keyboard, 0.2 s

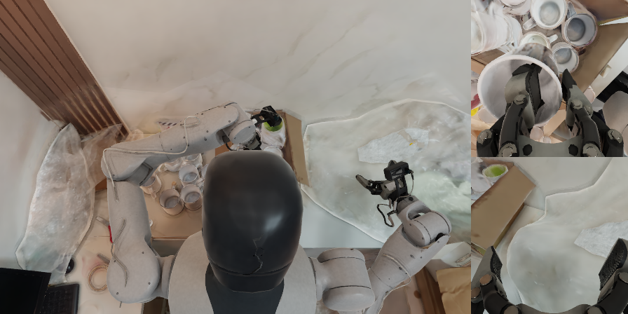R 453 937 398, -37 27 89, 92 0 39, 121. L 61 920 472, 29 94 19, 55 0 -84, 20. Camera 1221, -1 90 43, 100 1 0

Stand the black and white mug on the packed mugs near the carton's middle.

L> d17 s4 e3 x20
